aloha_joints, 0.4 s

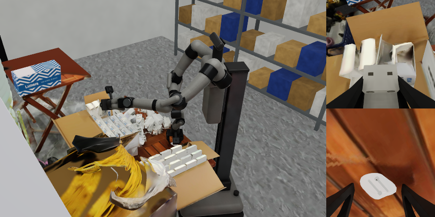R joints -32 6 -89 -88 33 75 4, 232 64 13, 1 -1 -100, 100 -5 1, 64. L joints -49 15 -41 -61 19 10 -34, 670 -5 297, 52 -70 -48, -85 -45 -27, 38. Camera 453 1586 1339, -8 -82 -56, -100 9 0
[-0.861, 0.259, -0.710, -1.068, 0.331, 0.167, -0.594, 0.43, -0.563, 0.104, -1.557, -1.543, 0.580, 1.302, 0.069, 0.71]

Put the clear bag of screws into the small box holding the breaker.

[-0.881, 0.174, -0.615, -0.916, 0.339, 0.200, -0.744, 0.00, -0.562, 0.106, -1.561, -1.539, 0.573, 1.279, 0.058, 0.72]
